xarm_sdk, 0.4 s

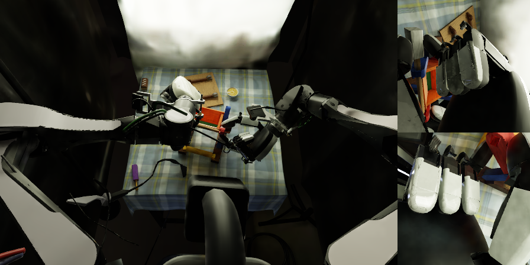R 366 -39 116, 50 77 -40, 79 -21 58, 19, tips 45 94 66, 46 49 71, 24 75 6, 38 73 -9, 50 73 -26. L 400 116 133, -1 6 -100, 97 -24 -2, 14, tips 39 -92 70, 39 -51 72, 23 -73 11, 38 -73 -4, 48 -73 -18. Camera -12 25 755, 50 1 -86, 3 -100 1
right.set_servo_cartesian([366.0, -39.3, 115.7, 124.6, -45.4, 121.1])
right.set_gripper_position(164)
right.move_thumb(44.7, 94.5, 66.1)
right.move_index(45.7, 49.4, 71.4)
right.move_middle(23.9, 75.5, 5.6)
right.move_ring(38.2, 72.9, -8.8)
right.move_little(49.7, 72.7, -26.0)
left.set_servo_cartesian([400.4, 116.1, 132.9, -178.9, -3.2, 75.8])
left.set_gripper_position(126)
left.move_thumb(38.7, -92.1, 70.1)
left.move_index(38.9, -50.7, 72.0)
left.move_middle(22.9, -72.7, 11.3)
left.move_ring(38.2, -72.6, -3.5)
left.move_little(47.6, -73.1, -18.3)

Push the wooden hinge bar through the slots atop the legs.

right.set_servo_cartesian([365.9, -39.4, 115.6, 124.5, -45.4, 121.2])
right.set_gripper_position(0)
left.set_servo_cartesian([399.9, 116.7, 132.0, -178.9, -2.0, 74.3])
left.set_gripper_position(0)
left.move_middle(23.0, -72.7, 11.3)
